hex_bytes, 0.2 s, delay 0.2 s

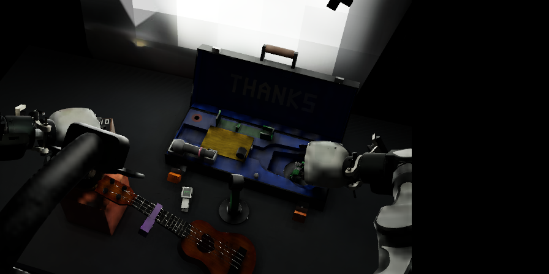R 271 917 648, 5 100 2, -92 3 39, 29, tips -48 -99 66, -48 -44 71, -30 -74 2, -42 -74 -12, -52 -71 -29. L -235 815 581, 6 99 -12, 85 1 53, 63, tips 7 -114 80, 9 -26 82, 18 -73 14, 36 -72 6, 55 -70 -2. Camera 938, 0 77 64, 100 0 0

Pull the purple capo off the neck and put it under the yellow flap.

80C82C69980481080799E8008008008008008008008008008008008008008008007A88026D07B67CE6AC4AF800800800800800800800800800800800800800800800
